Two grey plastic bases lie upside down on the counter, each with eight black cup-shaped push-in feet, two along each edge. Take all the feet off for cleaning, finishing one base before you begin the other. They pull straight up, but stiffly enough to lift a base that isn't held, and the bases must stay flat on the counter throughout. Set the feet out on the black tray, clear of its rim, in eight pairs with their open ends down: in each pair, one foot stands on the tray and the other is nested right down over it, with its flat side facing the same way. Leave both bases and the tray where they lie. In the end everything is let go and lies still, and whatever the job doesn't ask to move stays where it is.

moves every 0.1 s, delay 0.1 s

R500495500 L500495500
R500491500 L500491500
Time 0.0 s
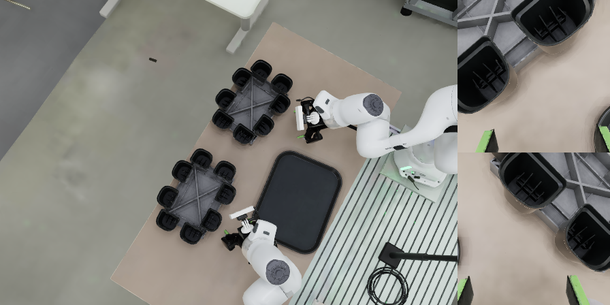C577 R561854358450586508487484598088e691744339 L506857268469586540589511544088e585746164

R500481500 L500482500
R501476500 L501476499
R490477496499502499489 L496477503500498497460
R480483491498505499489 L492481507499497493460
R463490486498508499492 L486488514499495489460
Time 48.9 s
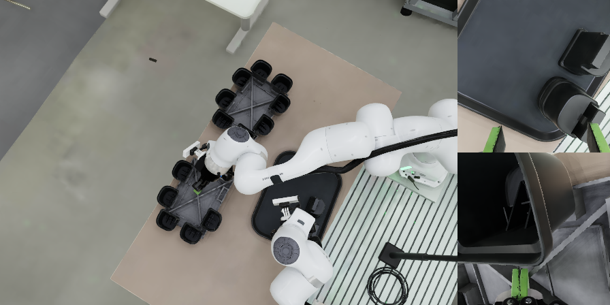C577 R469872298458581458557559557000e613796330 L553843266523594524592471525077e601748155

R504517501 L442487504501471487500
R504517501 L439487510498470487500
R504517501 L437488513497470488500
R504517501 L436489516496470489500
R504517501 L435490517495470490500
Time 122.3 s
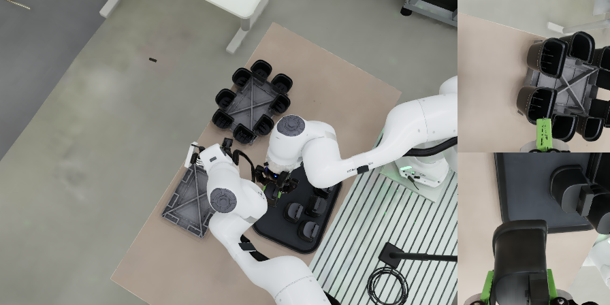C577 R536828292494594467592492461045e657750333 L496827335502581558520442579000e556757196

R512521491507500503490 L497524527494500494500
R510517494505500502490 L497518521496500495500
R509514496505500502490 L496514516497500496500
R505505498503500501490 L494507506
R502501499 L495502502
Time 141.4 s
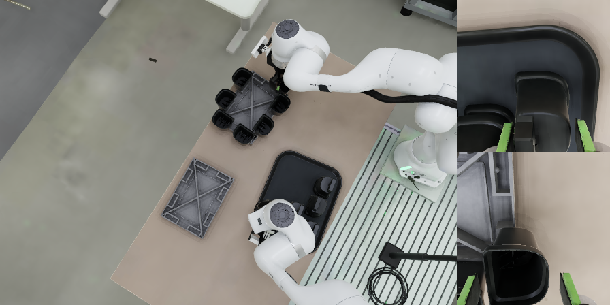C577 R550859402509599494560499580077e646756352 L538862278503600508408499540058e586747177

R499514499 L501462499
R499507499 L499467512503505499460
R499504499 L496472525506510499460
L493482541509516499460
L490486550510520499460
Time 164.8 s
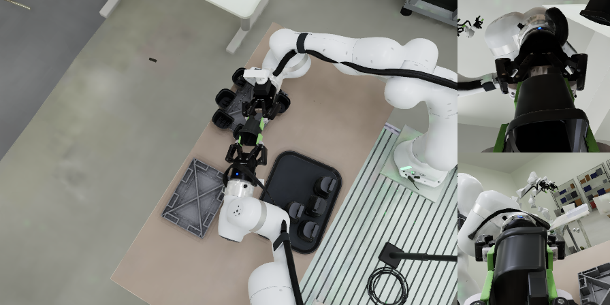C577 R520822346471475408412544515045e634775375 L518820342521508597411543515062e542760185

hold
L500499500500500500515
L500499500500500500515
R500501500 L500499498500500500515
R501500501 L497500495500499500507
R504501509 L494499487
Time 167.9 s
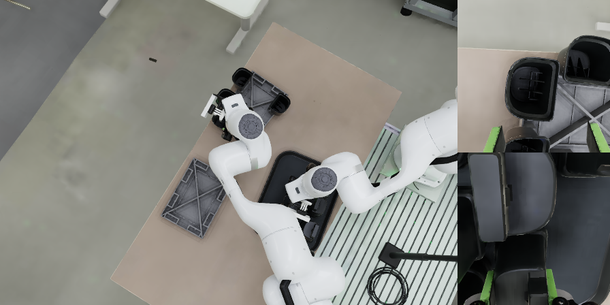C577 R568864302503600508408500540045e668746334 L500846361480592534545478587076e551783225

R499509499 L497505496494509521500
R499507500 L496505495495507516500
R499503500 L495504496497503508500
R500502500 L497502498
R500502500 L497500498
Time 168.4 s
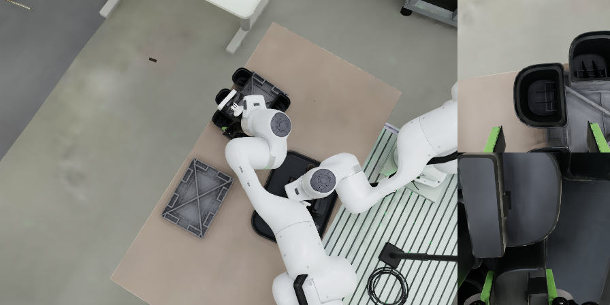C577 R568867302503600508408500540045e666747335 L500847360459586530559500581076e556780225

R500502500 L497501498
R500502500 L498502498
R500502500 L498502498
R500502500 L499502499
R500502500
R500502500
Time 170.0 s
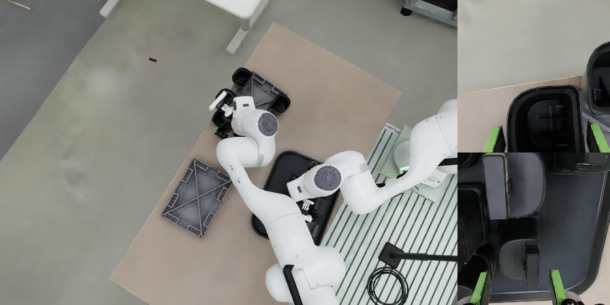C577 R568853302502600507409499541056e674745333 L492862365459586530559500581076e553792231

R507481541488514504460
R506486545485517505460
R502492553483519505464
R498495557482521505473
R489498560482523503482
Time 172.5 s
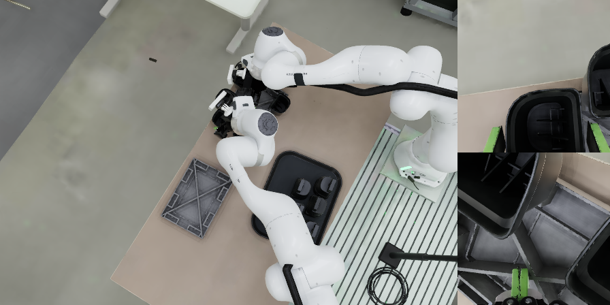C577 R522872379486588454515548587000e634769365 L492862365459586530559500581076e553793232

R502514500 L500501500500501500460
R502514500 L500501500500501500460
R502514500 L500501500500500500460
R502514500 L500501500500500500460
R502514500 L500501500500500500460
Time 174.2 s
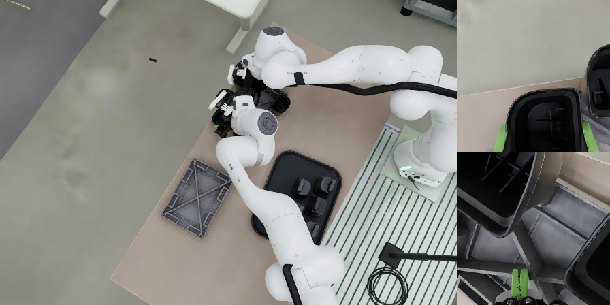C577 R522872379486587454515548586000e634769365 L492861365459586530559501581062e553792232

R501511500 L500477500
R501511500 L500473500
R500505499 L500468499
R498499499 L501468499
R498487499 L501467490501496495490
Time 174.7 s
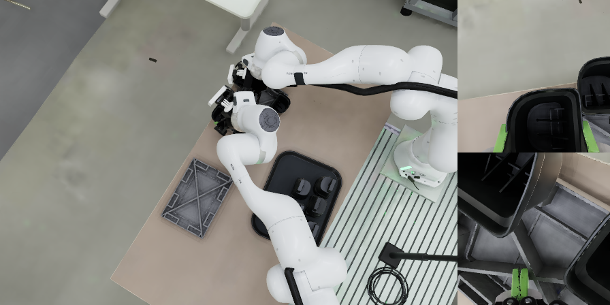C577 R522872379486588454515548586000e634769365 L492850365458586530559500581062e553789230

R499475499 L502469481502491489490
R502462491500499505540 L501473469503487483490
R505459483501498510540 L501476464504484480490
R507462471500497516540 L502480458505482477490
R506464467500496520540 L503482455506481475490
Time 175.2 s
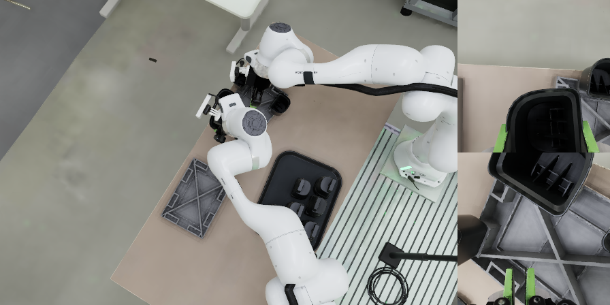C577 R522858375479587455509548588016e641762361 L492836353474592528537482591062e551779222

R503465463499495524540 L501486452506481473490
R501465460499494527540 L499488451506481473490
R495468456498491530533 L498491451507481472490
R491471456498490531524 L498492452507481472490
R483475455497488532516 L496496453508482472490
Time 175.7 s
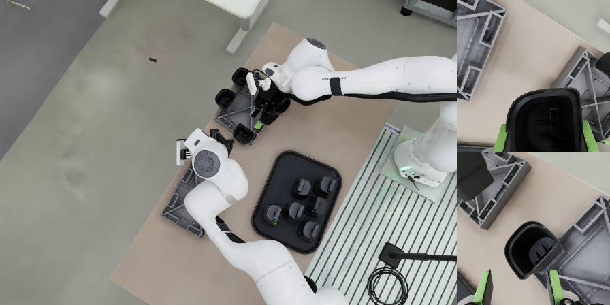C577 R521841354448569449475545586059e657751352 L490830329509593536488465593062e548765203

R479477455497487532507 L496497455508483472490
R473481455496486531500 L495500458509483472490
R469484457496485530500 L493500460510483472490
R464488458497484528500 L492501466511484472490
R462489458498485527500 L492502469511484472490
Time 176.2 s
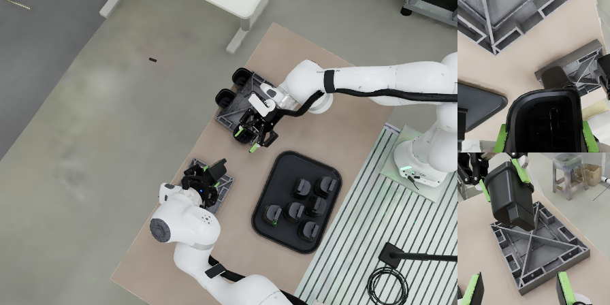C577 R509832331436533431435524572070e652753352 L485830306536574557441471575062e547758188

R461491460499486523500 L492502475510485474490e497499490
R462493461500487519500 L493502479509486476490e497500492
R465495465501489514500 L495499485508490481490
R468495466501491511500 L495499488507491484490
R475497470500495506500 L497497495504496492490
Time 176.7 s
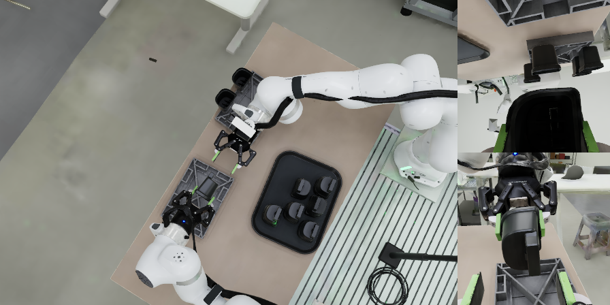C577 R492831311446513417416499554070e633767357 L480833294545546577416493554062e544758183

R479498472500498503500 L501497501502499498490
R484499478 L502494504
R486497480 L501496502
R490498487499500501460 L500497500
R493497493499500501460 L501496501
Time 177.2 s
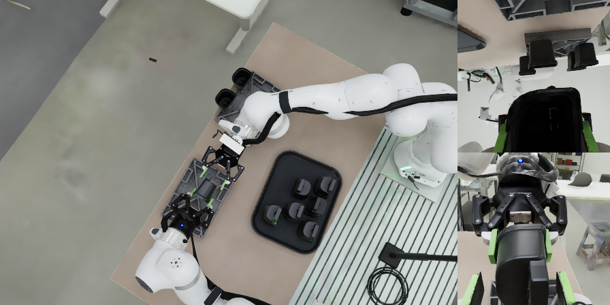C577 R483832298448512415414496552069e625775354 L480833293545542579414495551062e544758182

R497496498499500501460 L501496501
R498494499500500501460
R499495499500500500460
R499495499500500500460
R499496499500500501460
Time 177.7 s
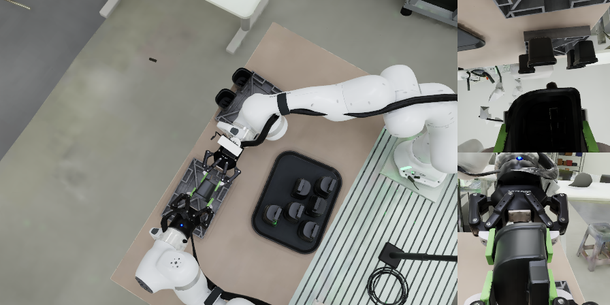C577 R483832297448512415414496551045e624776354 L480832293545542579414495551062e544758182

R499496499499500501460
R499496499
R499496499
R499497499
R499497499
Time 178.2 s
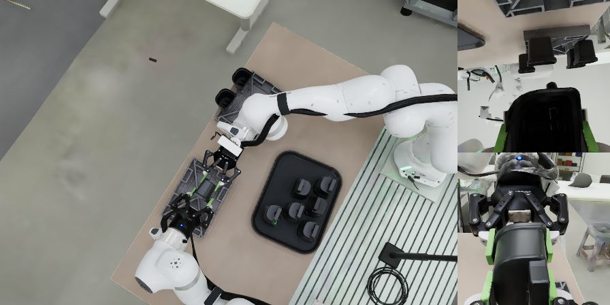C577 R482832297448511415414495552045e624776354 L479832293545542579414495551062e544758182

R499498499 L501502500
R499498499 L501502500
R499498499 L501502500500501500515
R500498500 L501502500500501500515
R500498501 L500503498500501500515
R502501503 L496503496500499500508
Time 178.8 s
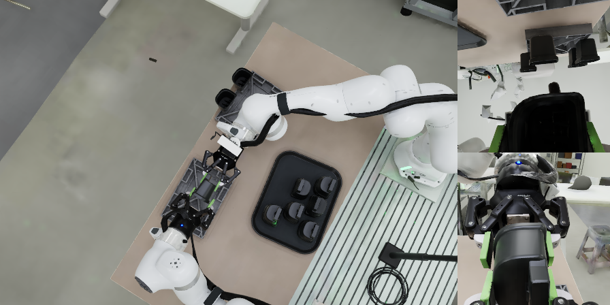C577 R482830297448510415414495552045e625775354 L480832293546541579415495552077e544758181

R506502508 L491501488
R509501513 L489501483
R516501514507499496490 L491502490500502505500
R520503512513498492490 L493503501499505509500
R527502508520497488490 L497503517499506514460
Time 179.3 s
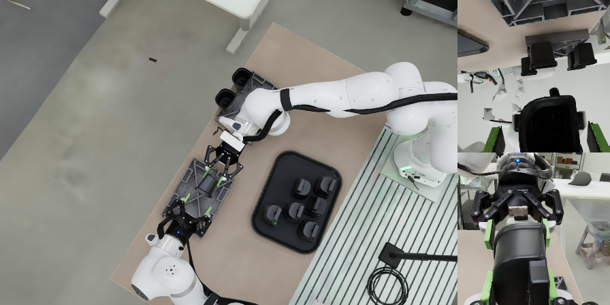C577 R485831302449516415414495551045e628772354 L477833289545543578416491553077e543759181

R530504507523497486490 L497505523499507517460
R537508508527497484490 L500505529499508521460
R540509508528497483490 L502503533498509523460
R546509507530498482490 L505502538498508525460
R549509509531498482490 L508503539497508526460
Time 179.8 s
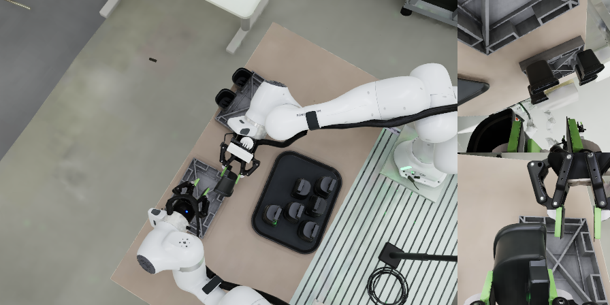C577 R502832304464562430410497544045e641759346 L478835303538560571433465566038e544760187

R554509509531498483490 L510503540497508527468
R555507510529499484490 L511500540496508527479
R556507511527500486490 L511500537496508526489
R556507511526500487490 L511500534496507526500
R553506510523500490490 L510499530496505523500
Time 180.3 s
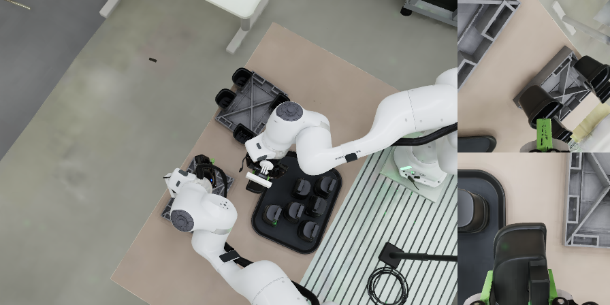C577 R529835308488595471408500540045e655751339 L485836324516577562468444577000e550759194

R549505510520500492490 L510499527496504521500
R541504509515500494490 L507499519496503516500
R534503508512500495490 L504499515497502513500
R517502506507500498490 L499500506499501507500
R506502505503501499490 L497499502
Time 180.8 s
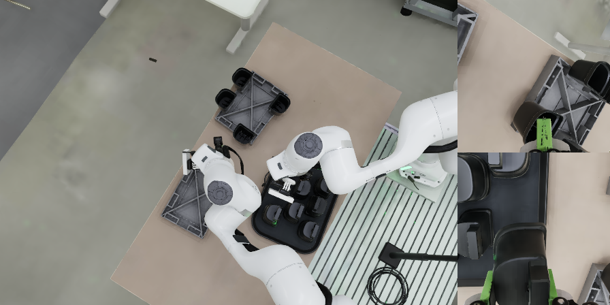C577 R550836310499600498408500539045e666747337 L491835335496582557492443582000e554760200

R500502505 L496500498
R501502504 L497499499
R502501503
R502501503 L498499500
R501501503
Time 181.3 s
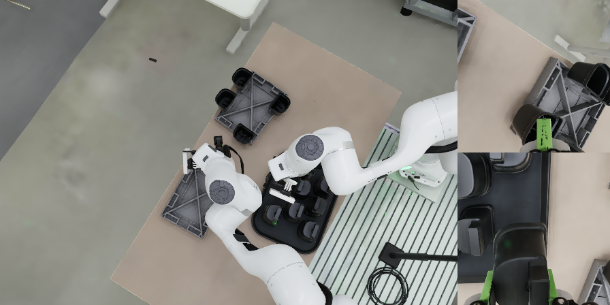C577 R550836310499600500408500540045e666747337 L491835335495582557492443581000e555760200

R501501502
hold
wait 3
R511501495
R522502490
R533504485
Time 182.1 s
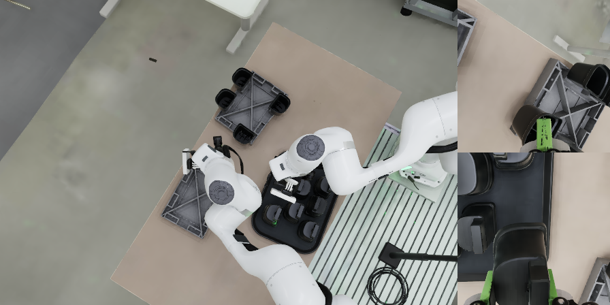C577 R553837310500600500408500540045e668746337 L490835335495582557492442581000e554760200

R536505484499500501490
R532511487
R528514488498500501490
R514521493
R504525497
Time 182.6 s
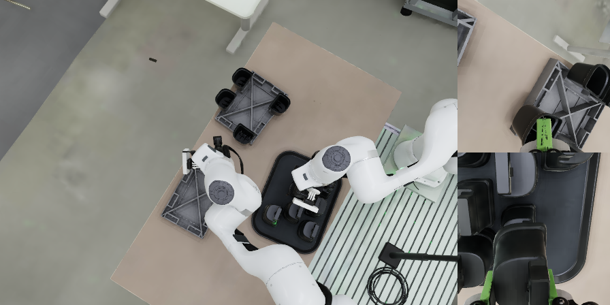C577 R569841304499600499408500539045e681744336 L490835335495582557492442581000e554760200

R498526500
R497525500
R498521500
R499519499
R499517499
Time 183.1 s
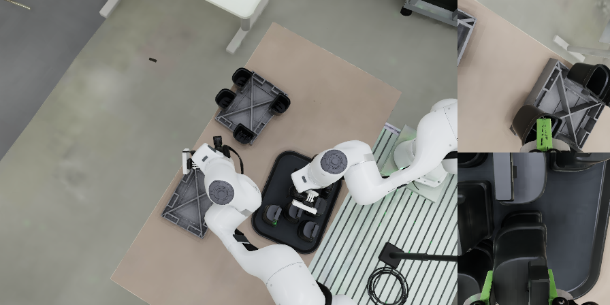C577 R569853304499600498408500539045e678744336 L490835335495582557492442581000e554760200

R498516499
R498515500
R498514499
R499511499
R499509499
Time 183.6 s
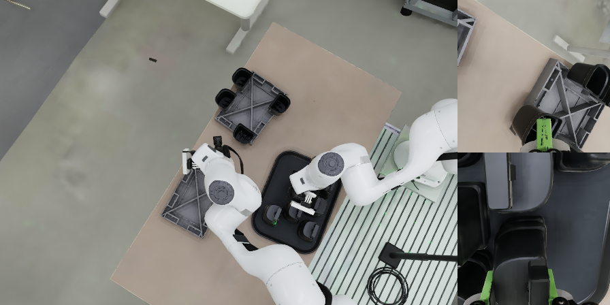C577 R569861303499600498408500539045e674745336 L490835335495582557492442581000e554760200

R499506500
R499503500
R499503500
R499503500
R499503500
R499503500
R499503500
R499503500
R499503500500500500514 L502501503
R499503500500500500512 L503502505
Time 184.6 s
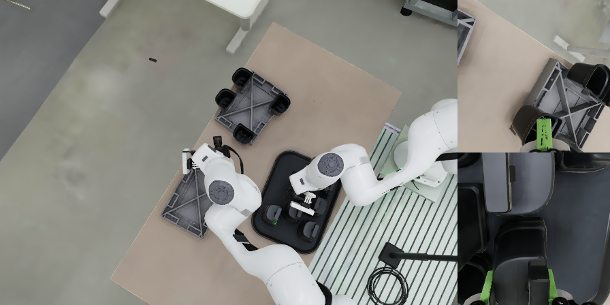C577 R569862303499600498408500539045e674745336 L490835335495582557492442581000e554760200

R499499500500500500512 L504503509501501499500
R499494500500500500506 L504504511502501498500
R500481499 L505505513502501498500
R501473500 L507506514502502498500
R501464500 L509506517502502498500
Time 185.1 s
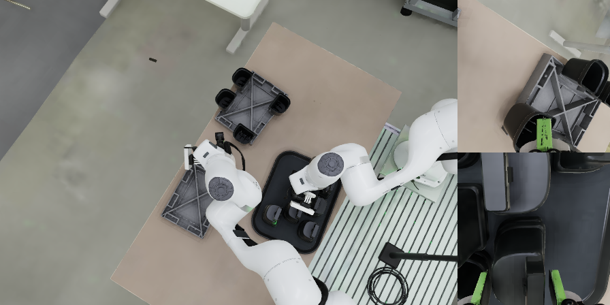C577 R569859303499600498408499539057e675745336 L493837340498580559492441580000e552762203

R502461500 L509506519503501498500
R496463511499500500519 L510508520503501498500
R490466523498501500519 L511509521503502498500
R482473539497501501515 L511509522502502499500
R479476545496501502507 L511508523502501499500
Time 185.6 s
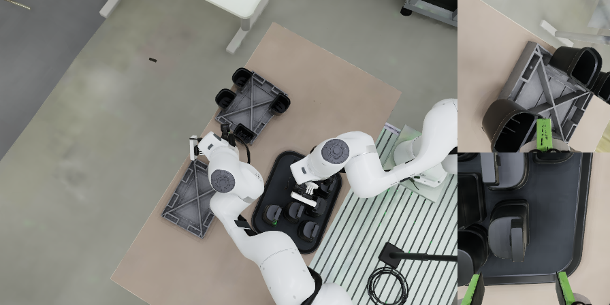C577 R565841310497600497408499540073e681744337 L498842350503578563492437577000e550767208

R476480551496502502500 L514509524
R474483555495502502500 L514509524501500499500
R470487558495503502500 L513510524
R468490559495503502500 L513510524
R468494558496503501500 L514510524
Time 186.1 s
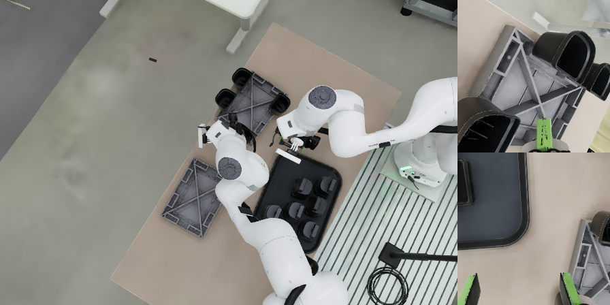C577 R552833339492599491411497545077e675745342 L505846362505576565492435576000e549774216

R467496558496503501500 L515510525500499501500
R466500559497503501500 L515510523499498502500
R466501559497503501500 L514510523499498502500
R466505557497503500500 L514508522498498502500
R465508557498503500500 L513509521497498503500
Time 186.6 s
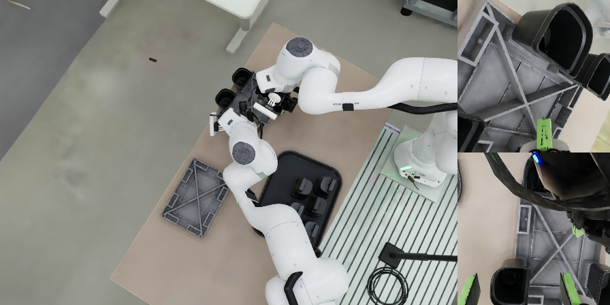C577 R535833371489598486414498551077e657751348 L514852374503576565492436576000e552782225

R465512556499503499500 L512511518496497503500
R466514554499504499500 L512510518496497503500
R469516548499503499500 L509512516496498503500
R471518544500502499500 L507513515496498503500
R476520532500502499500 L506515512496498502500
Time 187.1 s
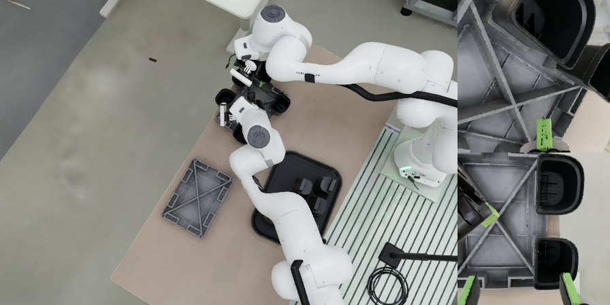C577 R519842400489598486418499557077e636765359 L520858383497580560491440580000e557791233

R478522523501502499500 L505516510496498502500
R488523509 L501520505
R494523499 L500524502
R498521494 L499521499
R497521495 L500514500
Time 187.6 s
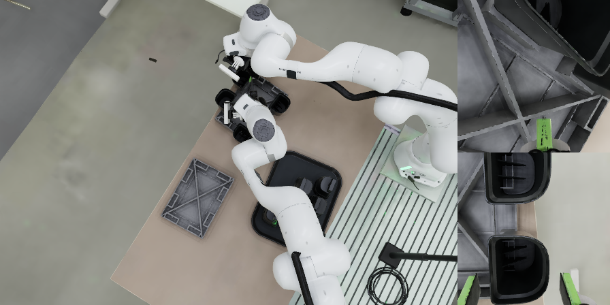C577 R512855408490599487419500559077e626778365 L521869386495582557491443582000e559800238

R497516497 L501506500
R497512497 L501505500
R499504497 L501507499
R499501497 L502509498
R499499498499500500460 L502513496
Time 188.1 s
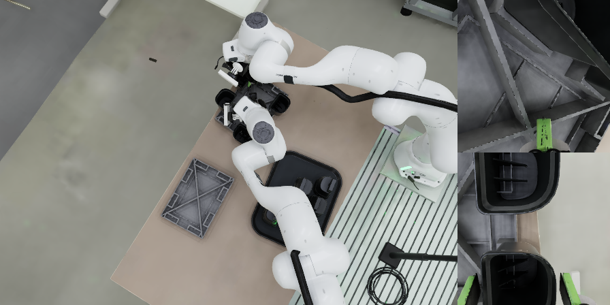C577 R511863407490599488419499559077e625779364 L521872386494582557491442581000e559801238

R499499498499500500460 L503516495
R499498499500499500460 L503516495
R499498499500499500460 L503516495
R500498499500500500460 L503515495
R499498499500500500460 L503515495
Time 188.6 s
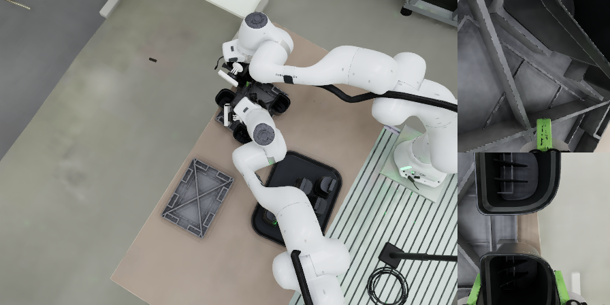C577 R511863406490599487419500559062e625779364 L521872386494581559491441580000e559801238

R500498499500500500460 L503516495
R500498499 L503516495
R500498499 L503515495
R500498499 L503515495
R500497500 L503516495
R500495501 L503516495
R500492501 L503515495
R500492501 L503515495
R500492501 L503516495
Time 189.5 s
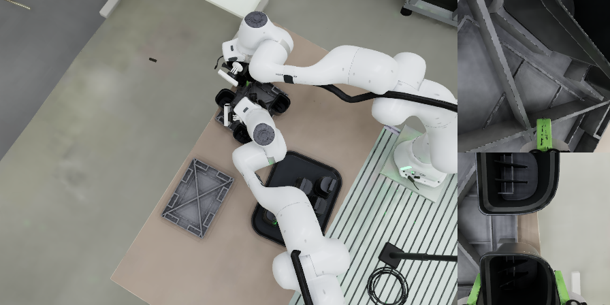C577 R511861406491599487419500559062e625779364 L521872386494581559491441580000e559801238

R500492501 L503516495
R500490501 L503515495
R501489501 L503515495
R500500500 L500500500500500500500
R500500500
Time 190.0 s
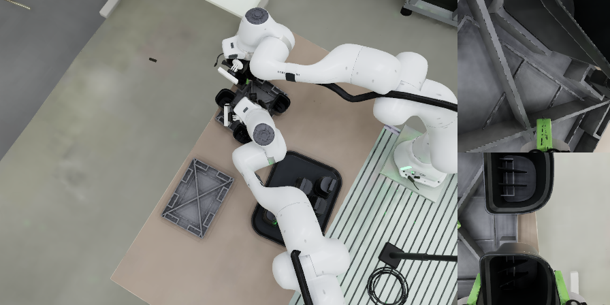C577 R510856406490599487419500559062e626778364 L521871386494581559491441580000e559801238

hold
hold
R502503502
R501505502
R500503501
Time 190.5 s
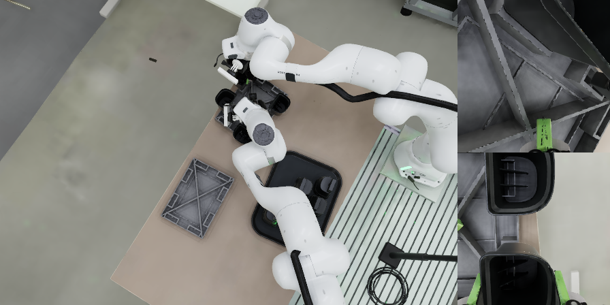C577 R511856406490599487419500559062e626778364 L521871386494581559491441580000e559801238

hold
hold
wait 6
R500493500
R500487500500499501490
R500475500 L500499500
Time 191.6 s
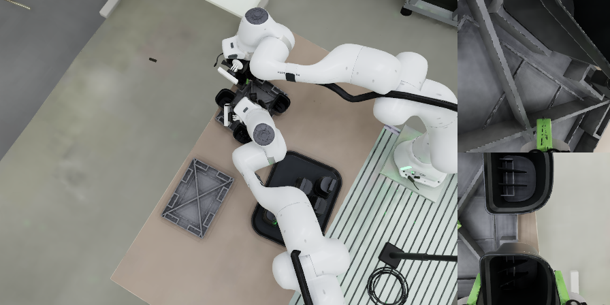C577 R510855406490599487419499559062e626778364 L521871386494581559491441580000e559801238

R501469500 L500497500
R501468499496503499490 L500486500
R501472497493505499490 L500475500
R501477496490507500490 L500467497500502499540
R501479495488509500490 L499467494500504498540
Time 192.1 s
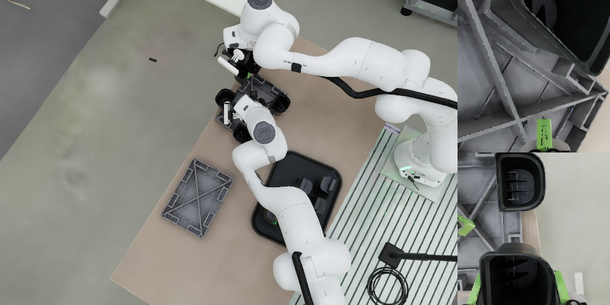C577 R511840405489598482422503563062e627777366 L521865387494581559491441580002e559798237

R502481491485512500490 L498469491501507496540
R502482491483513500490 L498468490502509495540
R503486491481514500490 L499467488504511495540
R504486489479515500490 L499468487505511495538
R505487488477516500490 L498470486507512494528
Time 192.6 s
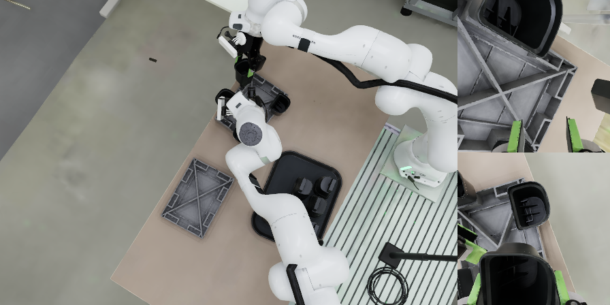C577 R512831401482589458439524576062e630777372 L520848382508578562499438579047e554790231

R506488486476516499490 L498471486508513494518
R507490486476517499490 L497472486510513494509
R507492485475518499490 L497473486511513494500
R509492485474518500490 L496475487512513494500
R510493484474517500490 L495477487513513494500
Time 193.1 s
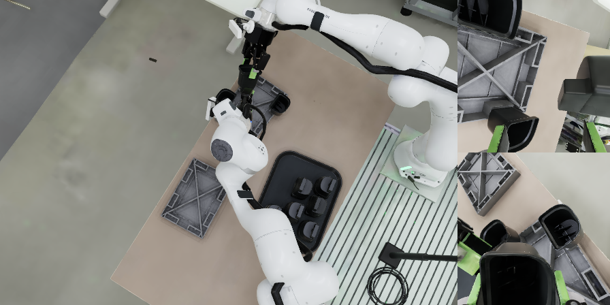C577 R516825395466564431465559573062e638770374 L518833376529566569508426567071e545783221

R510494486474517500490 L495480488514513494500
R510494485473517500490 L495482489515512495500
R510494487474517500490 L494484490515511495500
R511496489475516500490 L495484491515511495500
R511496490476515500490 L496486492515510495500
